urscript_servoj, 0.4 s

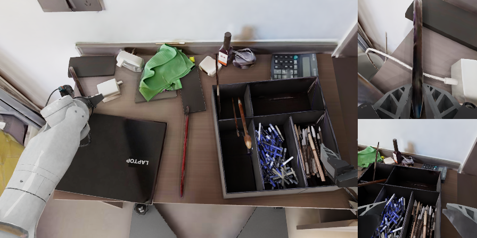R joints -119 -78 124 -134 0 49 48, 356 -295 236, 77 24 -59, 29 -96 -1, 79. L joints 64 -57 -58 -63 -80 25 39, 547 371 15, 54 20 -82, 50 -86 12, 11. Camera 170 -3 843, 37 8 -93, 4 -100 -7
servoj([-2.0732, -1.3662, 2.1571, -2.3443, -0.0081, 0.8562, 0.8403]) # right
rq_move(0) # right
servoj([1.1237, -0.9882, -1.0132, -1.1014, -1.3931, 0.4355, 0.6785]) # left
rq_move(221) # left

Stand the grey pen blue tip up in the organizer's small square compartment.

servoj([1.1391, -0.9555, -1.0507, -1.2105, -1.4451, 0.4808, 0.7708]) # left
rq_move(255) # left
